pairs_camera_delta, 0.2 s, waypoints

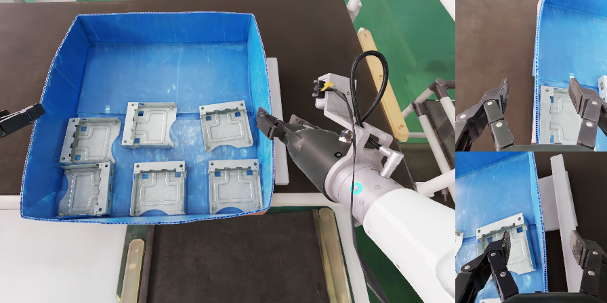R 100 -73 506, -22 -46 86, 94 14 31, 70. L -406 -79 491, 6 -49 87, 98 -14 -15, 71. Camera 780, 1 -46 -89

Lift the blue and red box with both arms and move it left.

R: position x=-3 y=+5 z=-17 rotation rx=-0.8 ry=-0.5 rz=-0.3 grip=+1 | L: position x=+4 y=+2 z=-20 rotation rx=-0.5 ry=+0.3 rz=+0.6 grip=+1
